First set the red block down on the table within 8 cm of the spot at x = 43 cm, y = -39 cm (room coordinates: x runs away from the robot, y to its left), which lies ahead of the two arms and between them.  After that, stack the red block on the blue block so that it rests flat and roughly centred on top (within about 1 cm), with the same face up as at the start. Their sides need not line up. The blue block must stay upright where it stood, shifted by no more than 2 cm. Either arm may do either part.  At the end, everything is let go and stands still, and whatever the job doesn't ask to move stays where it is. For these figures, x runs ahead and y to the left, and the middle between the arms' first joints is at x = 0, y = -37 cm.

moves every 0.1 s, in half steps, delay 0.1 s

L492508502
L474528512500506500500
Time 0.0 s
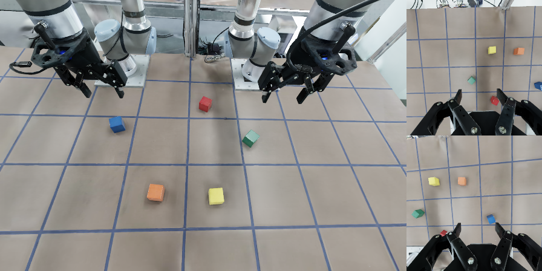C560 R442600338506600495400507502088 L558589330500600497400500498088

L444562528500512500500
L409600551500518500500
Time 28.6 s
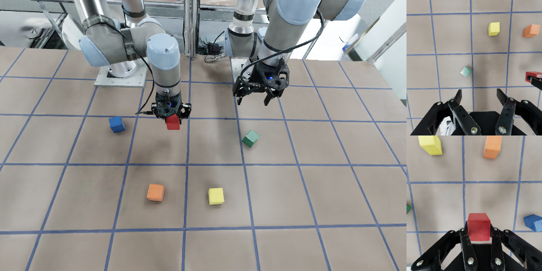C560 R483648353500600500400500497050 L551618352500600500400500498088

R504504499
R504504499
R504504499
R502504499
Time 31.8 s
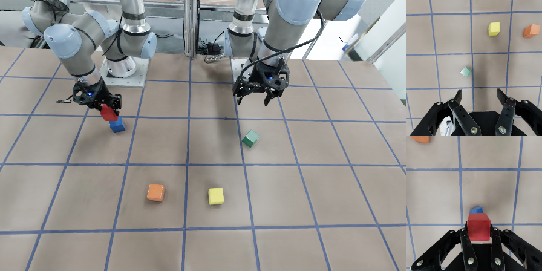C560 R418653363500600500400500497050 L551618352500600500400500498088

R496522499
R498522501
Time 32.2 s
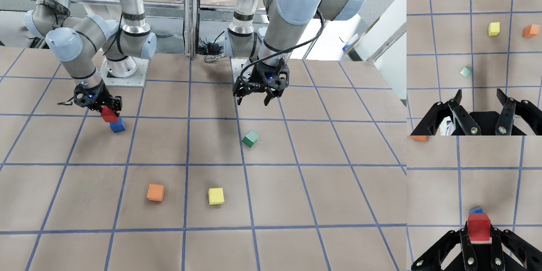C560 R418655363500600500400500497050 L551618352500600500400500498088

R498518501
R498516501
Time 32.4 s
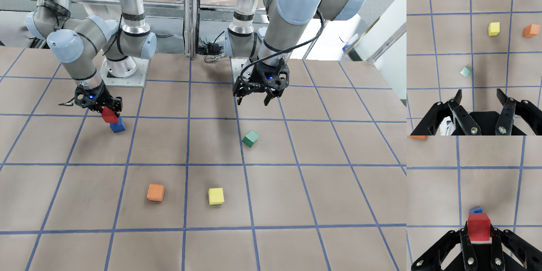C560 R418656363500600500400500497050 L551618352500600500400500498088

R498514501
R500514500
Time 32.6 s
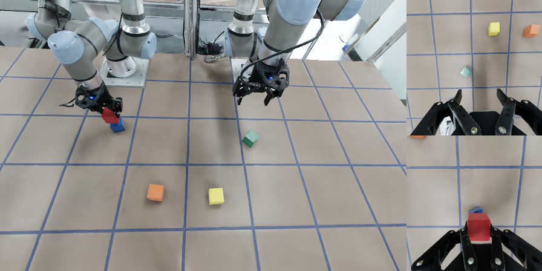C560 R418657363500600500400500497050 L551618352500600500400500498088

R500512500
R500512500
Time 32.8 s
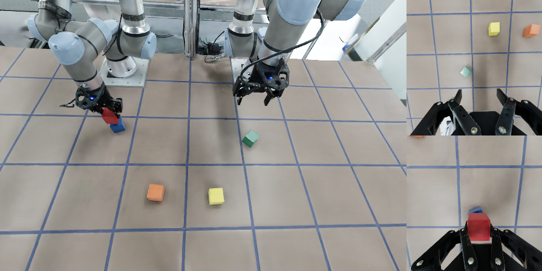C560 R418657363500600500400500497050 L551618352500600500400500498088

R500510500
R500510500
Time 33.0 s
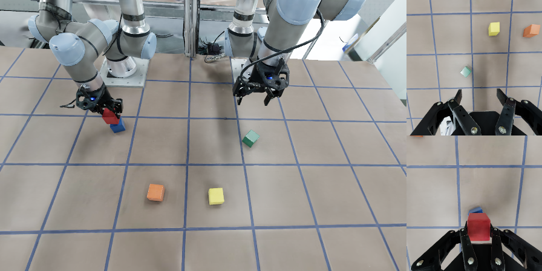C560 R418658363500600500400500497050 L551618352500600500400500498088

R500510500
R500510500
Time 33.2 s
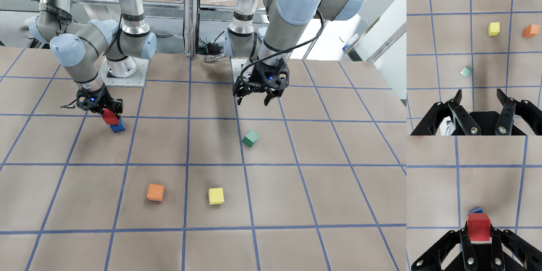C560 R418659363500600500400500497050 L551618352500600500400500498088

R500510500
R500510500
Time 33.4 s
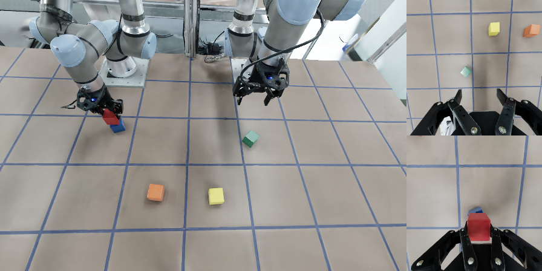C560 R418659363500600500400500497050 L551618352500600500400500498088

R500510500
R500510500
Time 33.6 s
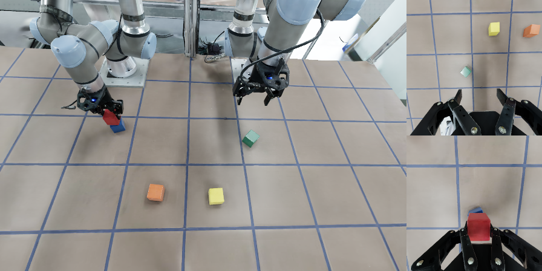C560 R418660363500600500400500497050 L551618352500600500400500498088

R500510500
R500508500
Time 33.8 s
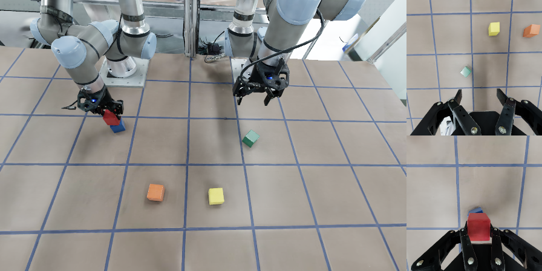C560 R418660363500600500400500497050 L551618352500600500400500498088

R500506500
R500504500
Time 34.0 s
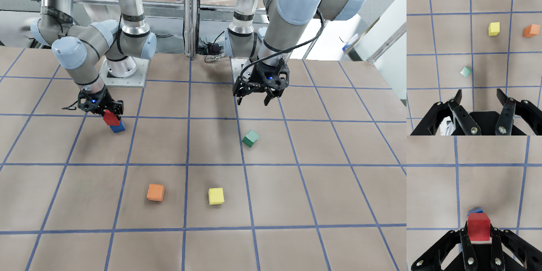C560 R418661363500600500400500497050 L551618352500600500400500498088

hold
hold
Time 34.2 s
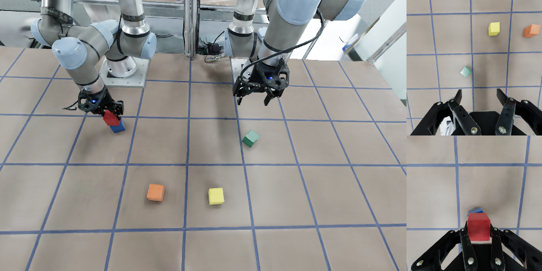C560 R418661363500600500400500497050 L551618352500600500400500498088

R500500500502500499538
R500500500500500500538
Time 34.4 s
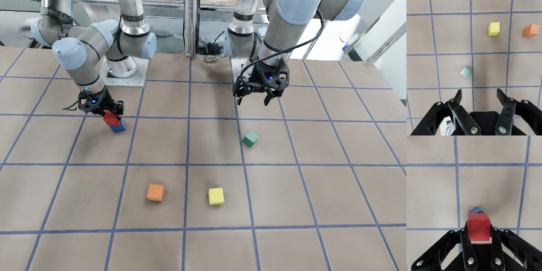C560 R418661363500600500400500497050 L551618352500600500400500498088

R500498500500500500538
R499498498500500500538
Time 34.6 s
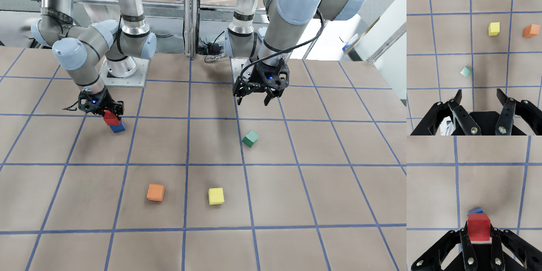C560 R418661363500600500400500497054 L551618352500600500400500498088

R499476498500500500529
R499454498500500500514
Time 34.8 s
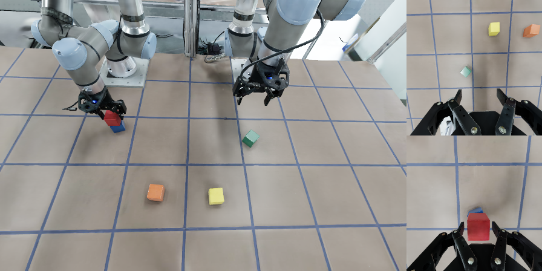C560 R418661363500600500400500497088 L551618352500600500400500498088

R499414498
R499380498
